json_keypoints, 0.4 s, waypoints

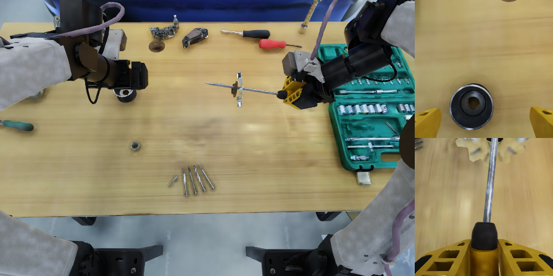R 369 -196 98, -1 66 -75, 100 3 1, 22. L 433 206 75, 49 -6 -87, -3 -100 5, 81. Camera 64 -3 550, 40 -1 -92, 0 -100 1
{"right": {"points": [370.8, -274.9, 187.9, 348.5, -196.3, 97.5, 390.1, -195.1, 97.8]}, "left": {"points": [373.7, 213.1, 179.0, 431.1, 156.2, 77.0, 434.0, 256.6, 72.2]}}

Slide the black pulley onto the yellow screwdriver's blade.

{"right": {"points": [370.7, -275.1, 187.7, 359.3, -196.0, 97.6, 379.3, -195.5, 97.7]}, "left": {"points": [374.6, 221.1, 166.6, 434.1, 169.6, 62.7, 434.9, 271.2, 62.5]}}
